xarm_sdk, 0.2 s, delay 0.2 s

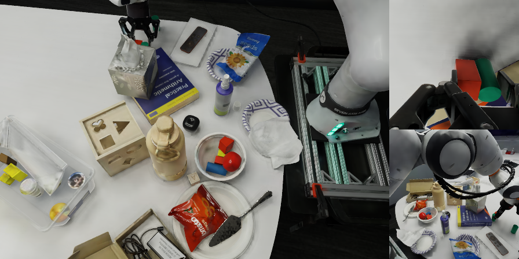R 631 -269 48, 1 29 -96, -100 6 1, 54. Camera 398 478 848, 2 -45 -89, -100 -5 0
arm.set_servo_cartesian([631.0, -269.3, 48.4, 179.5, 16.7, -93.6])
arm.set_gripper_position(518)

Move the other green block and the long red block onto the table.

arm.set_servo_cartesian([635.1, -272.5, 43.1, 179.6, 15.6, -92.9])
arm.set_gripper_position(131)
